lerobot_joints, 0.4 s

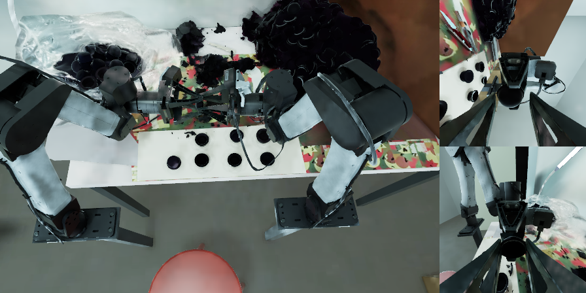R joints 25 103 26 77 -61 0, 257 -33 155, 8 100 -1, 100 -9 -2, 39. L joints -30 111 37 72 65 -90, 256 -16 152, -9 -100 -1, 3 -1 100, 55. Camera -103 -55 719, 39 -2 -92, -5 -100 0
{"right_j1.pos": 24.7, "right_j2.pos": 103.2, "right_j3.pos": 25.8, "right_j4.pos": 76.9, "right_j5.pos": -60.8, "right_j6.pos": 0.4, "right_grip.pos": 40, "left_j1.pos": -30.1, "left_j2.pos": 110.7, "left_j3.pos": 37.3, "left_j4.pos": 72.0, "left_j5.pos": 65.1, "left_j6.pos": -90.2, "left_grip.pos": 56}

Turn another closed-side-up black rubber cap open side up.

{"right_j1.pos": 24.3, "right_j2.pos": 97.5, "right_j3.pos": 26.3, "right_j4.pos": 62.3, "right_j5.pos": -60.3, "right_j6.pos": -5.9, "right_grip.pos": 36, "left_j1.pos": -29.1, "left_j2.pos": 108.2, "left_j3.pos": 33.8, "left_j4.pos": 73.0, "left_j5.pos": 62.3, "left_j6.pos": -90.5, "left_grip.pos": 75}
